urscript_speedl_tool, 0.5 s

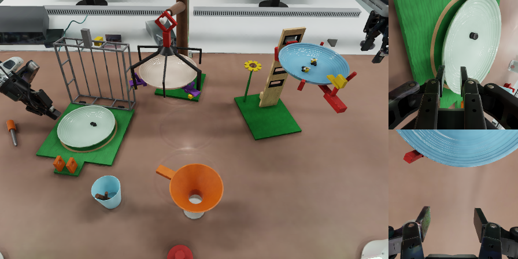R 515 387 625, 0 100 1, -12 -1 99, 54. L -475 658 615, 70 69 -19, 67 -73 -13, 20. Camera 728, 2 76 65, 100 -3 0

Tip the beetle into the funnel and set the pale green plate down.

speedl(in_tool([0.000, 0.000, 0.000, 0.00, 0.00, 0.00]), a=5) # right
rq_move(92) # right
speedl(in_tool([-0.001, -0.001, 0.003, 0.01, 0.01, 0.00]), a=5) # left
rq_move(196) # left
